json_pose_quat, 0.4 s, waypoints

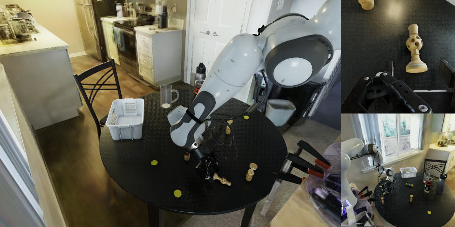R 407 168 20, -61 -20 -76, -31 95 0, 70. Camera 90 678 722, 65 -52 -55, -63 -78 1
{"arm": {"position": [0.407, 0.168, 0.020], "rotation": [0.340, 0.149, -0.927, 0.055], "gripper": 0.070}}

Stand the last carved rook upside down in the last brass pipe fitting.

{"arm": {"position": [0.408, 0.169, 0.021], "rotation": [0.337, 0.150, -0.928, 0.056], "gripper": 0.069}}
